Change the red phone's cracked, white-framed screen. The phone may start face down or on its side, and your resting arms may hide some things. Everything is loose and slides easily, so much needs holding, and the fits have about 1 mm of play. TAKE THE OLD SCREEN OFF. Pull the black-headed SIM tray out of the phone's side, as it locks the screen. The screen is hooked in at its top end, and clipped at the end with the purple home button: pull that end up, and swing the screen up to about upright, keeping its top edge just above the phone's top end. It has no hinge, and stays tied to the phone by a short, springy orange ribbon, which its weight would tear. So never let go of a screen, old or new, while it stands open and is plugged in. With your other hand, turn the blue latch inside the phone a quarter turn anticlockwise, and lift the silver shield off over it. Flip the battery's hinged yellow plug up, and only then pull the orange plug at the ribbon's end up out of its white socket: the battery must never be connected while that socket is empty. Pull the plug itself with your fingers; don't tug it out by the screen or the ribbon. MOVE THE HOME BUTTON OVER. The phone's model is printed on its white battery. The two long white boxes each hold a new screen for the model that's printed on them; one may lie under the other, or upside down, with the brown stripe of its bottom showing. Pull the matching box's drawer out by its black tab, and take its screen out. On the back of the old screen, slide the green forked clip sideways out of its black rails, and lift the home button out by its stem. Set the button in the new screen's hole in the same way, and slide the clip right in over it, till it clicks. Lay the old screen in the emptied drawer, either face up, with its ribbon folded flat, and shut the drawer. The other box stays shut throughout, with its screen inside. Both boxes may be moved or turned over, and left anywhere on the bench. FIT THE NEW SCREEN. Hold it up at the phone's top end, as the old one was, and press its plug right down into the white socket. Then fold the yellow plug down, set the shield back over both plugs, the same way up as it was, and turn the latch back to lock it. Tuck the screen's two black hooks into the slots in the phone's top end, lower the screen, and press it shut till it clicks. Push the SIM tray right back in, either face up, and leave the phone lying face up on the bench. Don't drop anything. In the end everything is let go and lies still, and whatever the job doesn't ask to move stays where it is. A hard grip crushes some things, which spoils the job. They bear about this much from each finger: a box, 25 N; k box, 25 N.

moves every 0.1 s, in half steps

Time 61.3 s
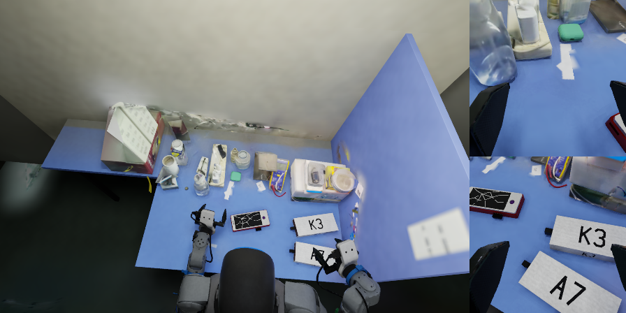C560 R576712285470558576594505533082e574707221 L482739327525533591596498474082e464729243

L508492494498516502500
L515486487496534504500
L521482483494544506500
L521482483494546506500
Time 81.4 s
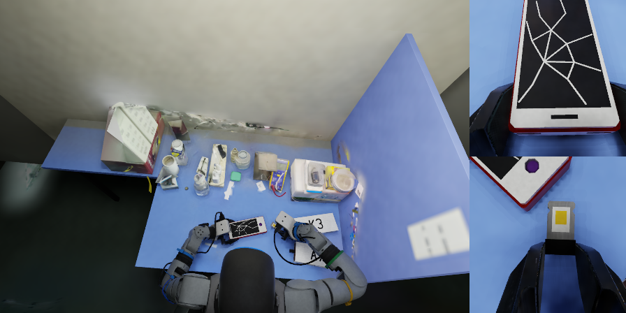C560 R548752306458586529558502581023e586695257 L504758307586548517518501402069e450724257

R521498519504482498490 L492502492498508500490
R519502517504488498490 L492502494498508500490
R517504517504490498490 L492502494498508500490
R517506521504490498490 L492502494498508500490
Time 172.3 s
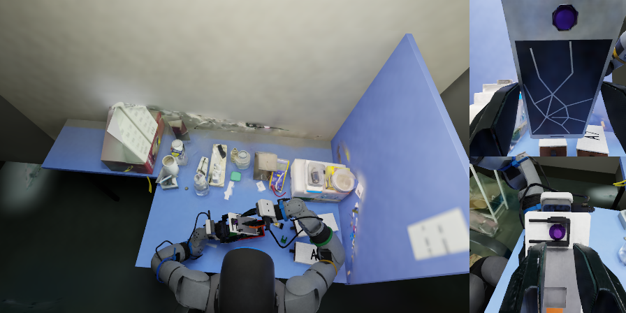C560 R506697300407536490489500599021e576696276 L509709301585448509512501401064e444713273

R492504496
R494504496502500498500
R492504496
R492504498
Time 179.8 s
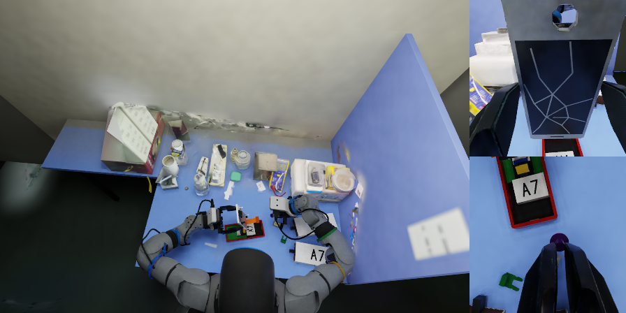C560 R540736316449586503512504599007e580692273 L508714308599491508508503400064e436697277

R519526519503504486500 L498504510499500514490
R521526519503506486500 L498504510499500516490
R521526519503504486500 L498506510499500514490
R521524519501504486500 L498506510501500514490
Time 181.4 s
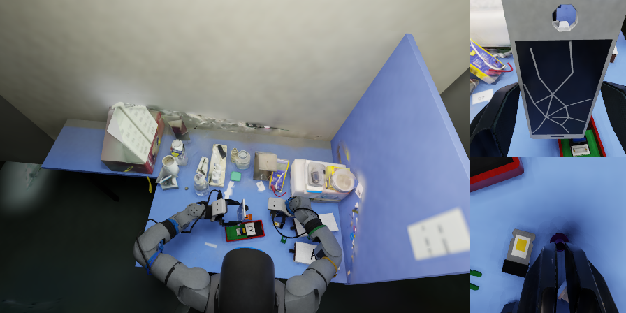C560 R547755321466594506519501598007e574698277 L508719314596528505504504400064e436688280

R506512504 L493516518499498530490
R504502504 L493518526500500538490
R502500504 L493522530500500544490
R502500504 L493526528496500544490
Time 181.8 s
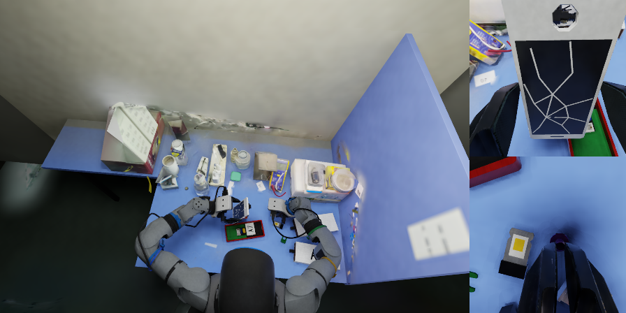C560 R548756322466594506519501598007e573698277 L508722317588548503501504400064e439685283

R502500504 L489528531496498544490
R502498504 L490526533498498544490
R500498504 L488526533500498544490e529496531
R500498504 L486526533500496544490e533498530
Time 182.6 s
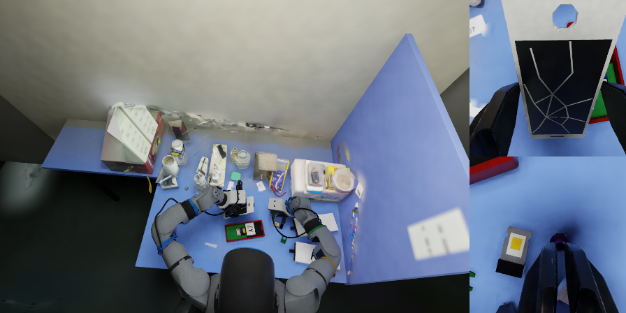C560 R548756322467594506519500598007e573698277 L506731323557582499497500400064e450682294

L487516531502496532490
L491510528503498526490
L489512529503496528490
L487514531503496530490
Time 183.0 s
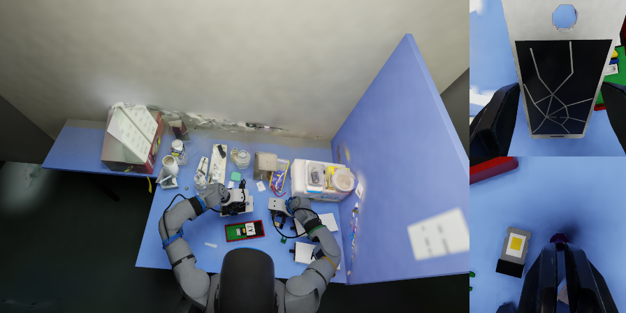C560 R548756322467594506519500598007e573698277 L506735325542590498496499400064e455681297

L491510528503496526490
L485514525503496518490
L483516523503496514490
L485520521505498512490
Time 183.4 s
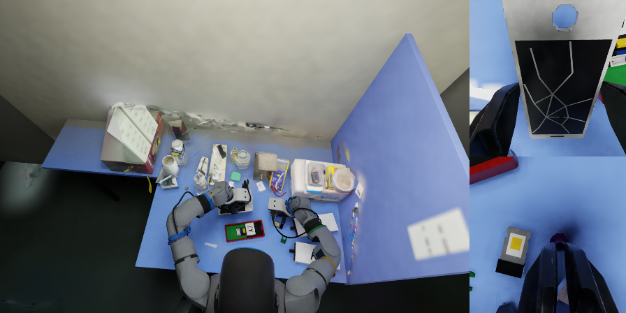C560 R548756322467594506519500598007e573698277 L504739328532595497495499400064e461682299

L487520517504498510490
L487522515504496510490
L493520512504498510490
L491522512505498512490
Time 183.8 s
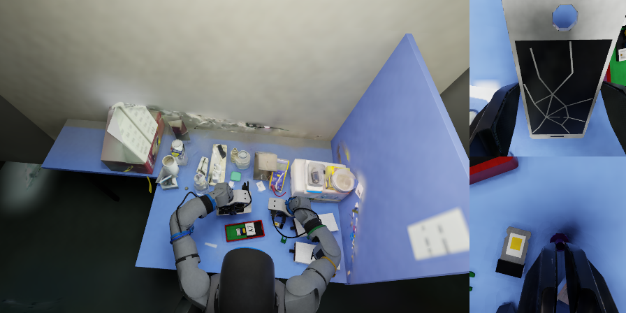C560 R548756322467594506519500598007e573698277 L503744328527596497495498400064e463684299

L491518514505496512490
L493516514505496514490
L495514514505496518490
L495514512505496520490
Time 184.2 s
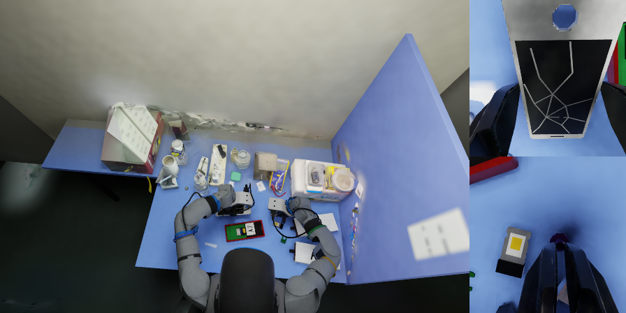C560 R548756322467594506519500598007e573698277 L503748328519598497495498400064e466685300

L493512512505496518490
L491508514505496516490
L493506516505496516490
L495506514505496518490
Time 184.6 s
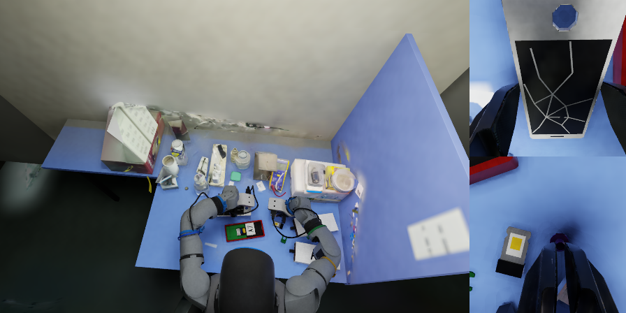C560 R548756322467594506519500598007e573698277 L503751328510599497495498400064e471687300

L495504514505496518490
L491502514507496516490
L491502514507494514490
L491502514505496514490
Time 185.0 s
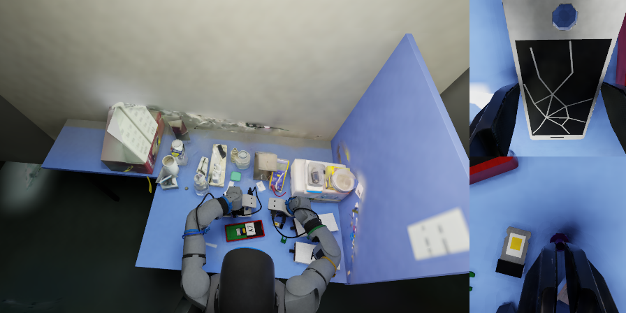C560 R548756322467594506519500598007e573698277 L503753328502600498495498400064e475688300

L493500514505496512490
L493500514505496512490
L493500514507496512490
L493500512505496514490
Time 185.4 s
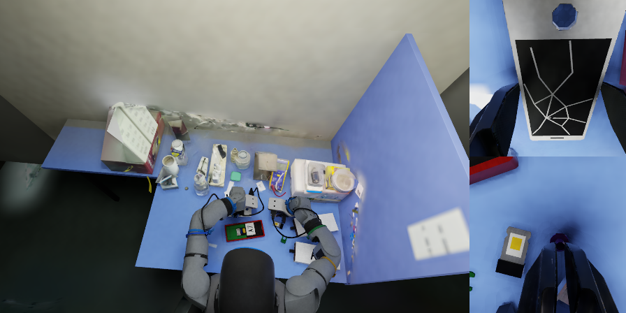C560 R548756322467594506519500598007e573698277 L503754328497600498495498400064e479689300

L493502512505498514490
L493502512505496514490
L493502512505496512490
L491502512505496514490
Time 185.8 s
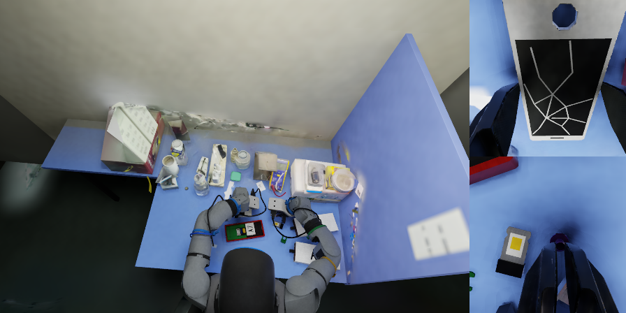C560 R548756322467594506519500598007e573698277 L503755328491600498496498400064e483690299

L491502512505498514490
L491500512504498510490
L491498512506498506490
L490498510504498504490
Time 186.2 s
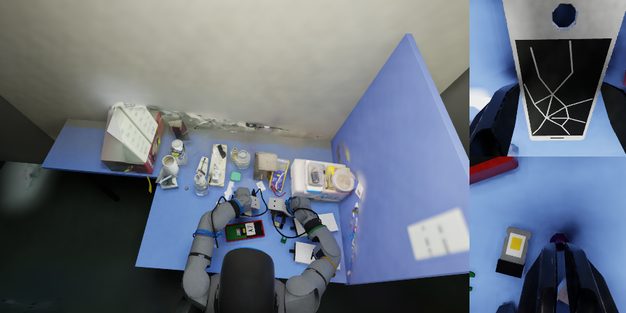C560 R548756322467594506519500598007e573698277 L503756328488599498495498400064e485691299

L490498510504498504490
L490498510504498504490
L490498508504498504490
L492498508
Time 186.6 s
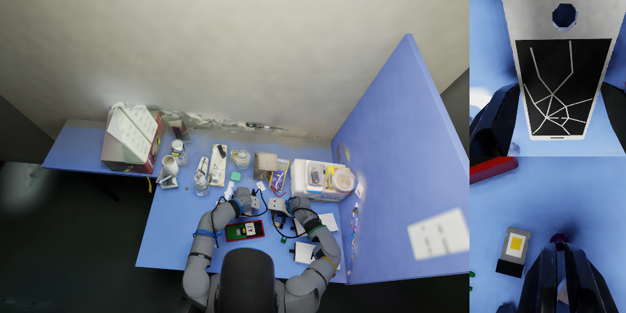C560 R548756322467594506519500598007e573698277 L503756329487599499495498400064e485691299

L494498506
L494498504
hold
hold
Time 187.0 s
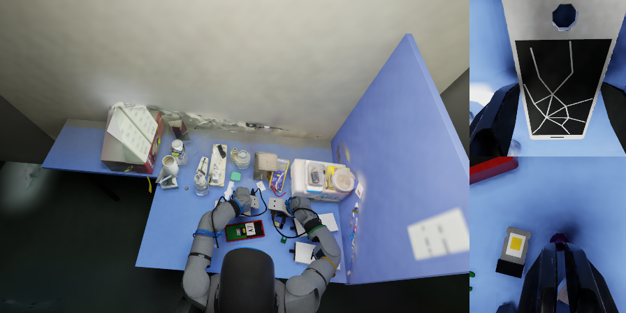C560 R548756322467594506519500598007e573698277 L502756329486599500496499400064e485691299

hold
L500498500500498500509
hold
hold
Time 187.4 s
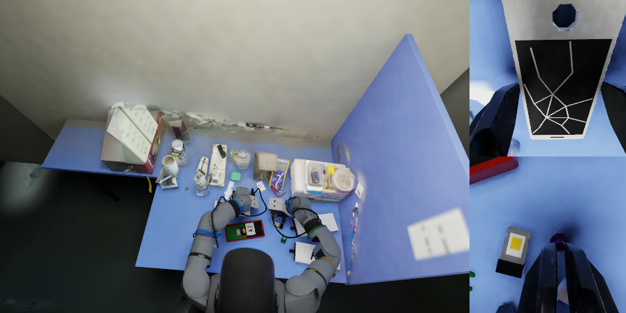C560 R548756322467594506519500598007e573698277 L502756329485599500497500400064e485691299

hold
hold
R500500500500500500517 L504498502500500500518
R500500498500500500517 L504498502500500500518
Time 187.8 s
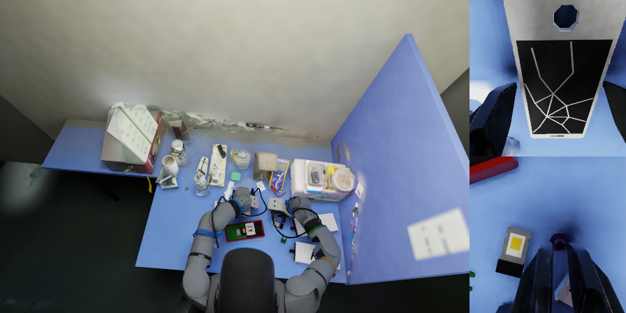C560 R548756322467594506519500598016e573698277 L502756330485599500497500400075e485691299

R500500500500500500511 L502500502500500500512
hold
hold
hold
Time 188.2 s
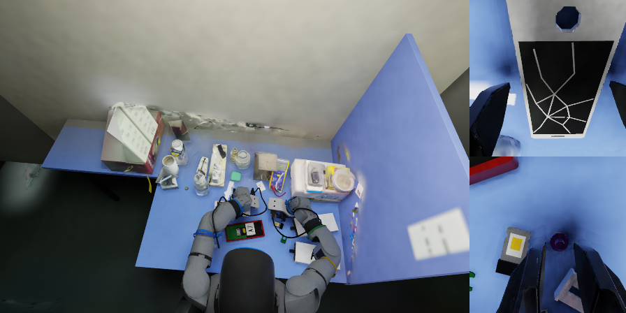C560 R548756322467594506519500598022e574698277 L502756330486599500497500400081e485690299

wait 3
R506466494 L498466496502500496500
R512432489 L498432494502500494500
R513434485500500498540 L495440486500498490500
R507458482498500500540 L499470480497498488500
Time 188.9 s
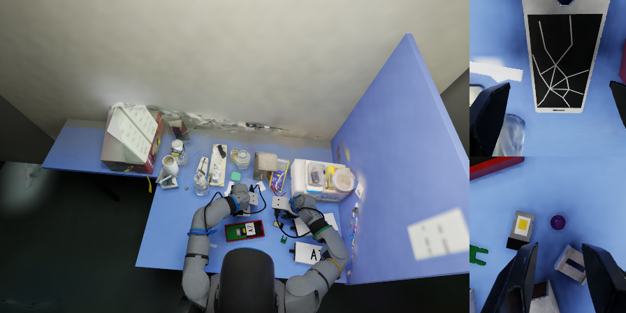C560 R551748321470595507519498598045e577693275 L500747330488599502497501400081e480684300

R511478477498500500540 L495488482499496486500
R517480479498500498527 L497486486501496486500
R517482477498500498515 L497486488501496484500
R517482477498502498505 L497486488501496484500
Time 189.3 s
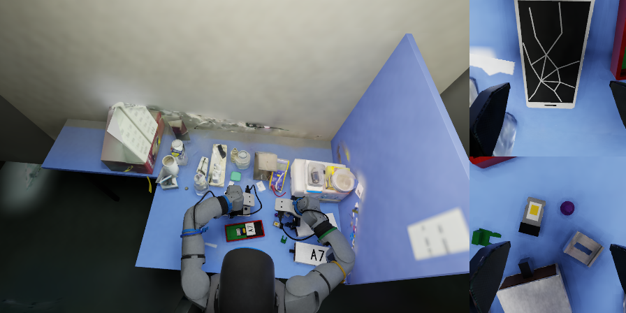C560 R555745318473596507519498598080e580691273 L497745328494600502500502400081e473682301

R517482475 L497486488501496484500
R513484479498502500500 L499490486499496488500
R513486479498500500500 L499490486499496488500
R517486479498500498500 L497490486499496486500
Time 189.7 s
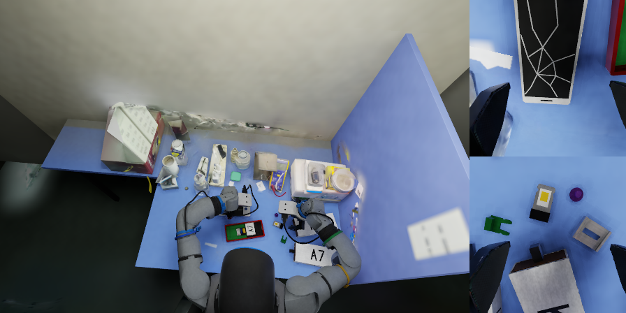C560 R558742314475596506519499598081e583688270 L496744327500600504502504400081e467681300

R521486477 L493490486499496484500
R519486477498502498500 L495490486499496484500
R519488475498502498500 L497490486499498484500
R519486475498502496500 L497488488501496484500
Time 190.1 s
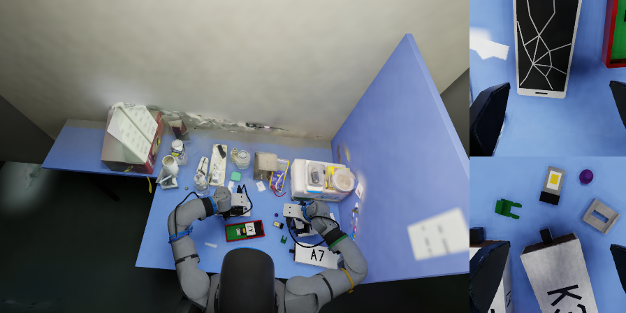C560 R562740310477597506519499598081e585686266 L493742325506600504506504400081e461680299

R521488475 L497488486501496484500
R515488479500500498500 L501490488501498486500
R517492479500500498500 L499490488501498486500
R517492479 L500488490501498486500
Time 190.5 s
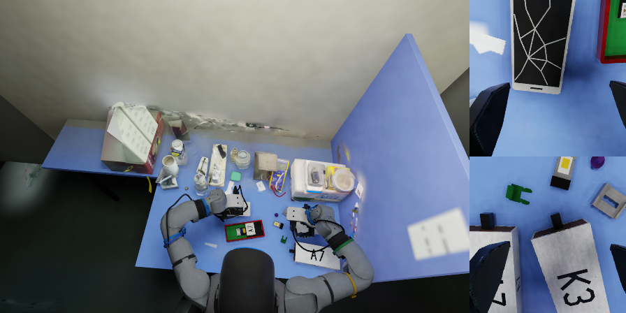C560 R566739306480598505519499598081e587683262 L490741324512599505508504400081e456680297

R523494475498502498500 L497488488501498484500
R521492477498502496500 L499488488501498484500
R521492477 L497488488501498484500
R523494475498500496500 L499486488501498484500
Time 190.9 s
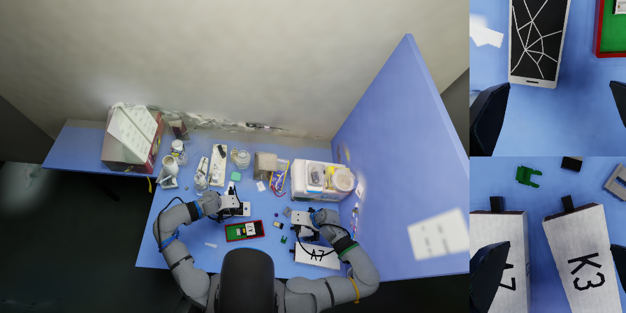C560 R570737302483598504520500598081e588680259 L488740322518598507511505401081e450680294

R525494475 L497486488501498482500
R517494481500500498500 L502488490501498484500
R517498481500502498500 L500488490501498486500
R519500479500502496500 L502486490501498486500
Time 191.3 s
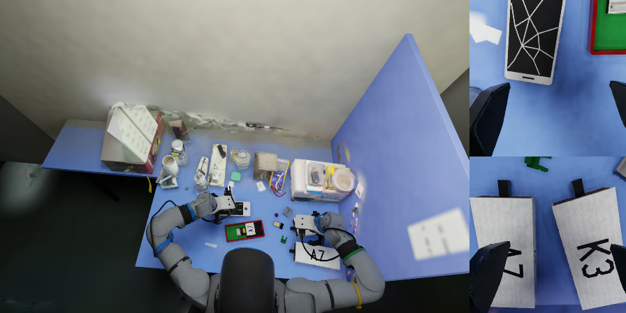C560 R574737299485599503519500598081e588677255 L486739321524597507513504401081e446680291

R525502475 L496486490503496484500
R525502475498502496500 L498486490503496484500
R523504475 L498486490503498484500
R523504477500502496500 L498486490501498484500
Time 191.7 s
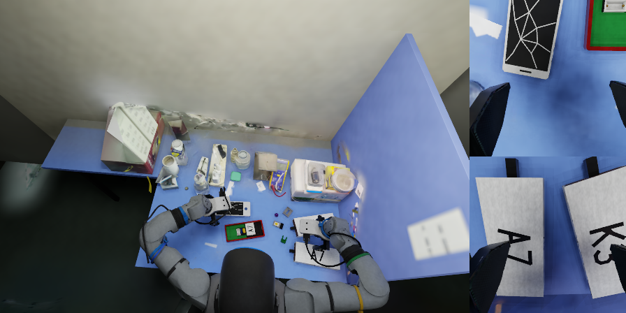C560 R578737294488599503520500598081e588674252 L484737319530595510516505401081e442679287

R525504475498502496500 L496486490501498484500
R519502479 L500486490501498486500
R519506477498502498500 L500486490501498486500
R523510475498502496500 L499488488501498484500
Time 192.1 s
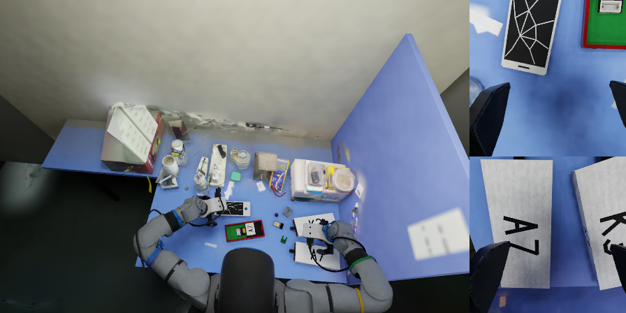C560 R581738291491600503519499598081e588671250 L482736318536593511519504402081e438679283

R525512473 L495488488503498484500
R525512473498502496500 L497486488503498484500
R529512471496504494500 L498484490503498484500
R529512471496504494500 L496484490503498484500
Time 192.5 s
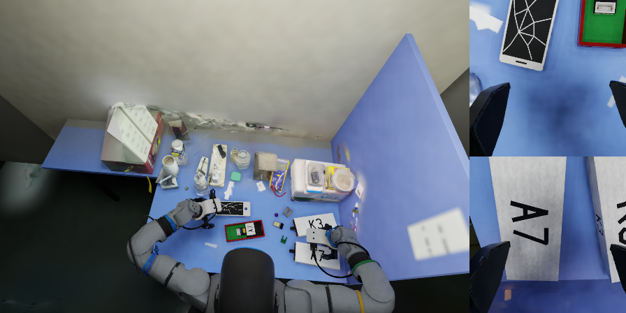C560 R585740287493600502519499598081e588669248 L479734317542590513521504402081e435678278

R529514471496504496500 L496486490501498484500
R527512475498504496500 L498488490501498486500
R525512475498504496500 L500488490501498486500
R527514473496504494500 L496486490501496486500
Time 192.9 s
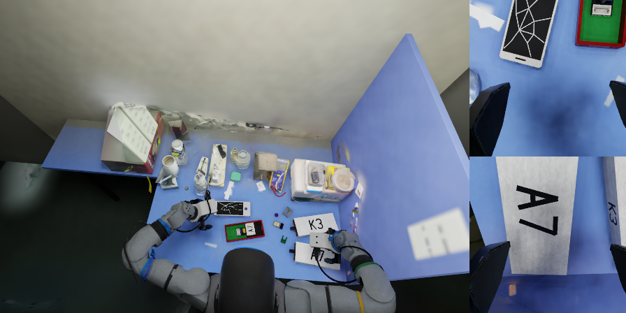C560 R588741284495600502519499598081e587667247 L477733315547587515524504403081e433677274

R529516469496504494500 L494486490501496486500
R531516471496502494500 L496486490501498486500
R531514471496502494500 L496488490503498486500
R529512473496502492500 L498490490501498486500
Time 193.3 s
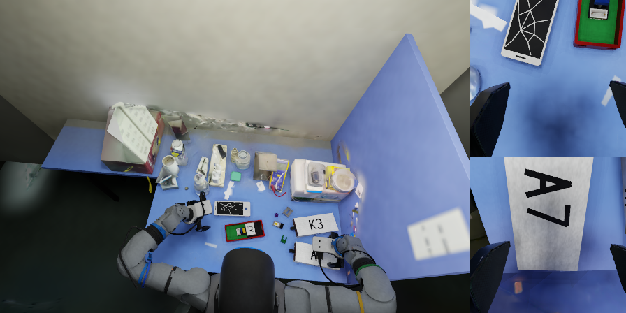C560 R591744281496600502520499598081e587667246 L475732314553583517526504403081e431676270

R527512473496504492500 L496490490501498488500
R527510475496504494500 L498492490500498490500
R525510475496502494500 L496492492500496490500
R525510477496502494500 L498494492500498490500
